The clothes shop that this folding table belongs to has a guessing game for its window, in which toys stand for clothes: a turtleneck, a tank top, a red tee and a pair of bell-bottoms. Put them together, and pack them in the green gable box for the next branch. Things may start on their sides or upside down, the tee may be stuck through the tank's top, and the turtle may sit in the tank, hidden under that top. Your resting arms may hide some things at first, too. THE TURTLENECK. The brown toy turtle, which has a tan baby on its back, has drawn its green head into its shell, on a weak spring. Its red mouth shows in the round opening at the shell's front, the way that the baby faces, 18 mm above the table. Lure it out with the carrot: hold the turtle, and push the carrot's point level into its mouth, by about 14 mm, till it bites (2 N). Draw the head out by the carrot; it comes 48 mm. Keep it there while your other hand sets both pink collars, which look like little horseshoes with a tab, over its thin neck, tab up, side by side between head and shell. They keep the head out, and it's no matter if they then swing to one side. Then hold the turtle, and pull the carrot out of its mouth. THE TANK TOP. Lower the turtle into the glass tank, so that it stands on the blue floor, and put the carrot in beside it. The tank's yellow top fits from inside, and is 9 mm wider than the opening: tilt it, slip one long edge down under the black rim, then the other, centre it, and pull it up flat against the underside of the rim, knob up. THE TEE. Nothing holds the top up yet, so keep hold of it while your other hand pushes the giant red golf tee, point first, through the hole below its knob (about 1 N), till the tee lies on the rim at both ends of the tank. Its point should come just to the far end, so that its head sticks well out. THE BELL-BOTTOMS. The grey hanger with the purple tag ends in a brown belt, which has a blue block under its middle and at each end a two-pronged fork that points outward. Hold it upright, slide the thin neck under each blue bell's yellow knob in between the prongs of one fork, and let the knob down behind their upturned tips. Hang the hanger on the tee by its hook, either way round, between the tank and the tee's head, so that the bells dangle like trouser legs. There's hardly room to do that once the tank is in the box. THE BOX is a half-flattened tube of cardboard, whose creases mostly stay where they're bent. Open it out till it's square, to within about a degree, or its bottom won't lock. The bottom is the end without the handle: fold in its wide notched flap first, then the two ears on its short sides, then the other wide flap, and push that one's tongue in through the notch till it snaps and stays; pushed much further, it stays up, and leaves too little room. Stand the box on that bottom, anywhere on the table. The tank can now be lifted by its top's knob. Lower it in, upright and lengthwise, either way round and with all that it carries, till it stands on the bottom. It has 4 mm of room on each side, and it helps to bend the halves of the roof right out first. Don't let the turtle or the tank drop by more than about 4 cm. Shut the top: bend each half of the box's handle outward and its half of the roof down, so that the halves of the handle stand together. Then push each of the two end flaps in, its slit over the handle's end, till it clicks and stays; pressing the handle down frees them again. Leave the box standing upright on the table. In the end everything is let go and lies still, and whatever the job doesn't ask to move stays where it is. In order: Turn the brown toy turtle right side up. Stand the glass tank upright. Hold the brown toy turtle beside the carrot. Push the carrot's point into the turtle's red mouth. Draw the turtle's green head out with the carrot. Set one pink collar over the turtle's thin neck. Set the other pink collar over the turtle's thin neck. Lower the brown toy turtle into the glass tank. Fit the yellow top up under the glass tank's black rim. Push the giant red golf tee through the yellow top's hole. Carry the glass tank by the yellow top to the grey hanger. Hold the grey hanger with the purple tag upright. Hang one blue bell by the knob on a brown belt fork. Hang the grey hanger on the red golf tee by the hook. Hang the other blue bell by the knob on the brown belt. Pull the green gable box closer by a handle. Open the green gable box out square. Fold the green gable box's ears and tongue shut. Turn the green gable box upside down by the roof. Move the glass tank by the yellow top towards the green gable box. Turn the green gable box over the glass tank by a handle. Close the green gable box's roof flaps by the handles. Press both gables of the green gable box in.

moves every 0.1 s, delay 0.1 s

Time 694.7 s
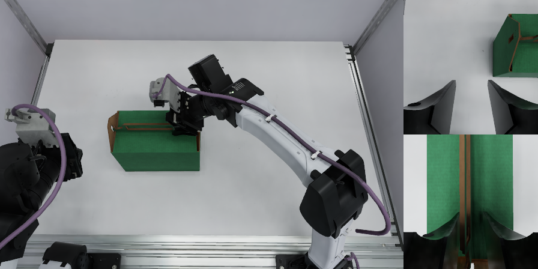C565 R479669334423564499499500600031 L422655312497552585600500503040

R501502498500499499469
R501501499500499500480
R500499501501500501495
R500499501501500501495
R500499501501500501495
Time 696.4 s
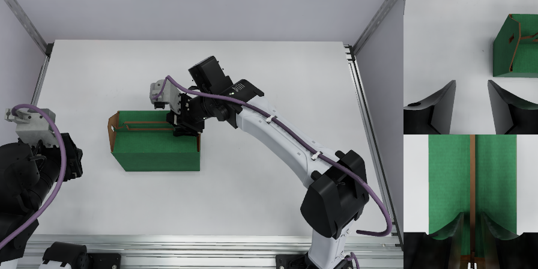C565 R480670333424564499499501600025 L422655312497552585600500503040

R499499502
R499499502
R499499502
R499499502
R499499502
R499499502
R499499502
R499499502
R499499502
R499499502
R499499502
R499499501
hold
R499499502
R502489501501500501500 L508501506500501500460
R506479501501500502500 L515503512500502500460
R509468501501500503500 L526505522500503500474
R513456501501500504500 L530506530
R510456501502499505500 L521503526
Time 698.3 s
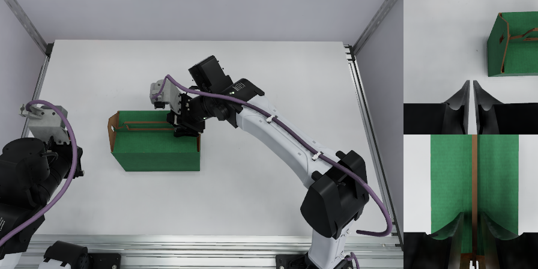C565 R481668332424565498499502600025 L429658316503555583600501496000

R513450501502499506500 L514502525504497499500
R515448498501499506500 L508500524505496498500
R515454494499505503474 L506500525506496498500
R516459492499511501474 L506507525503497499500
R515470489498518498484 L505510522502497499500
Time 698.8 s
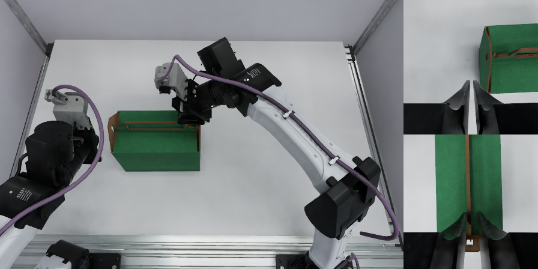C565 R485653333423564504505500600000 L435661326502555583600501497000

R515478492497523495500 L505510520502498499500
R514488492496526493500 L502507514502498499500
R512497493495527492500 L500504509502498499500
R514502495494529491500 L499501504
R515501497495530491500 L500502502
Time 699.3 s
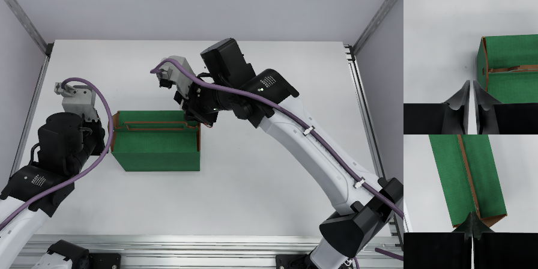C565 R489649330431569521529500596000 L436663330502554584600500497000

R516498497496531491500 L499503501
R517496495496531491500 L499504501
R518495495498531493500 L498504501
R518493496499531494500 L499504501
R518491498503532498500 L499504501
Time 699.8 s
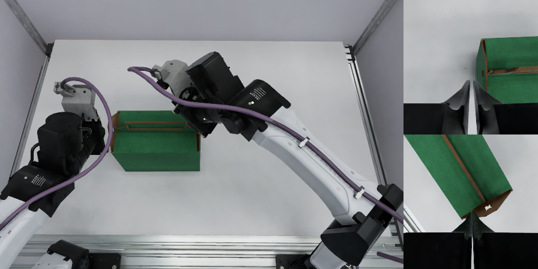C565 R492651327450578537558499582000 L436662330503554584600500497000

R518492498505532500500 L499504500
R518497498507532502500 L499504500
R515501500510531505500 L498504500
R512503504512531507500 L498504500
R510502506514530508500 L498504501
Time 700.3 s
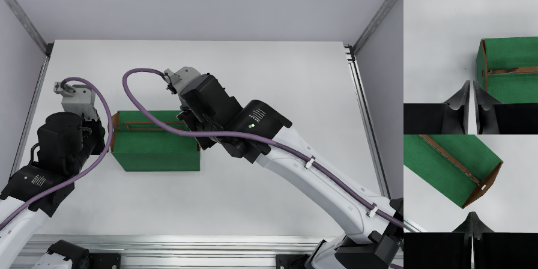C565 R498654323467578553580493559000 L436662330503554584600500497000

R508498508516531510500 L499504500
R508497509517531511500 L499504500
R509498508517531511500 L499504500
R510498508517531511500 L498504500
R511498508517531510500 L498504500
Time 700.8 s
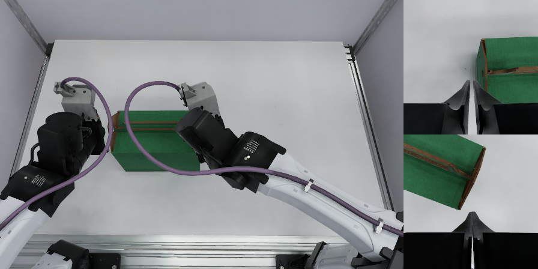C565 R501658321482568571594492532000 L436662330503554584600500497000

R512498507517531510500 L498504500
R510500512515527509500 L499503501
R508503517514524508500 L499503501
R505504522511517506500 L499503501
R502506523508512504500 L499503500
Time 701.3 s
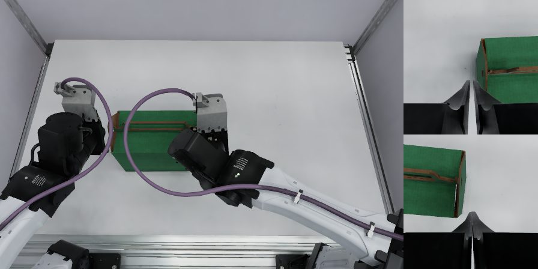C565 R502660323496556583600498506000 L436663330503554584600500497000

R501509522505508501500 L499503500
R501510518504506500500 L498503500
R503510518503506499500 L498503500
R503509517503505499500 L498503500
R503510517502505498500 L499503500
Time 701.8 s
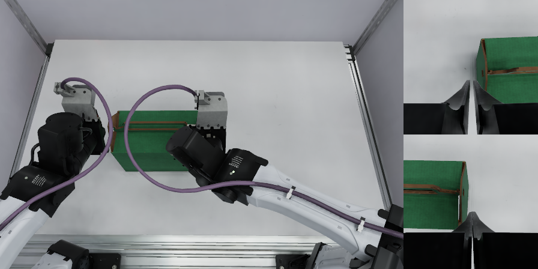C565 R501661326497555584600501503000 L436663330503554584600500497000

R503510517502504498500 L498503500
R503509515502504498500 L498503500
R503507513502503498500 L498503500
R503507510502503497500 L499503500
R504507509501502497500 L498503500
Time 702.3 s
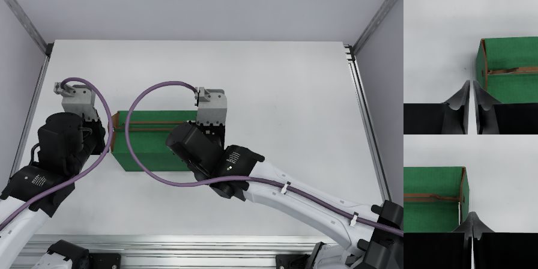C565 R500662328498554584600502502000 L436663330503554584600500497000

R504507509501503497500 L498503500
R504507508501503497500 L498503500
R504507508501503497500 L498503500
R504507508501503497500 L498503500
R504506508501503497500 L498503500
R504506508501503497500 L499503500
R504506508501503497500 L499503500
R504506508501503497500 L499503500
R504506508501503497500 L498502501
R504505508501502497500 L498502501
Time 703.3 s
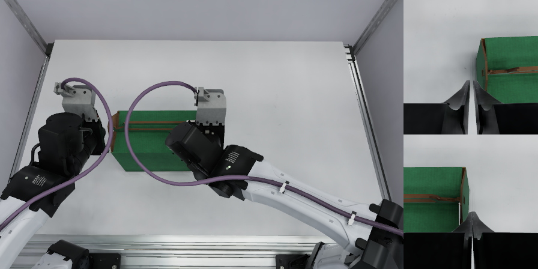C565 R501664329499555584600500501000 L436663330502554584600500497000

R504501506502502498500 L498501501
R502497503
R501497502 L499502500
R501497501
R501498501 L499502501
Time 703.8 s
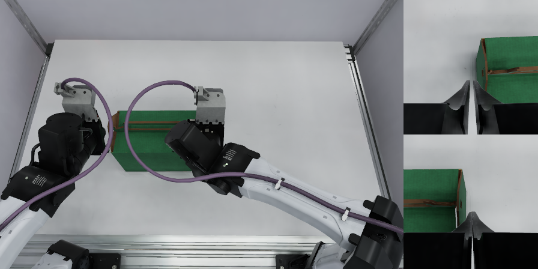C565 R501664330501554584600499500000 L436663330502554584600500497000

R501498501 L498502501
R501498501 L498502501
R501498501 L498502500
R501498501 L498502500
L498502500
L499501501
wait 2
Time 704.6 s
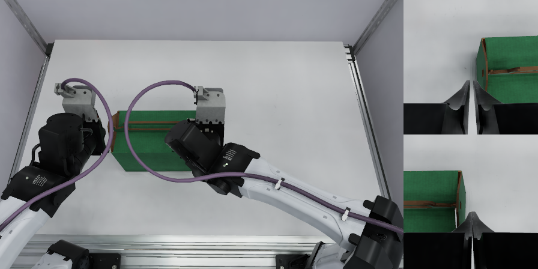C565 R501664330501553585600498499000 L436663330502554584600500497000

hold
R500500499500500501540 L499501500500499501540
R500500499500500501540 L499501500500499501540
R500500499500500501540 L499501500500499501540
R500500499500500501530 L499501500500500500534
R500500499500500501526 L500501500500500500530
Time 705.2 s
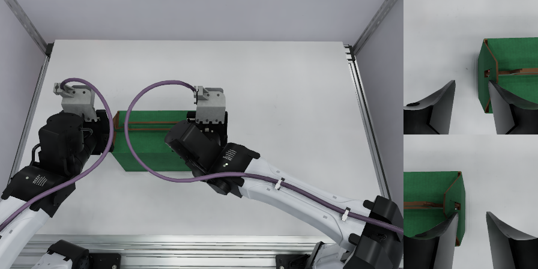C565 R502664331502553585600498499051 L435663330500553585600501499053

R500500499499500501516 L501501500500500500518
R498501498 L502501500
R498501498
R498501498
R498501498 L502501499
